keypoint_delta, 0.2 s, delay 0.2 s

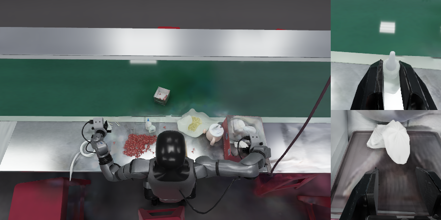R 470 1059 319, 0 94 34, 100 0 0, 44. L -338 1028 472, -5 47 88, 100 0 6, 17. Camera 1167, 1 88 47, 100 -1 0

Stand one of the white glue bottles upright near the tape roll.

R500500500496500500505500500 L426512532448501496483501491
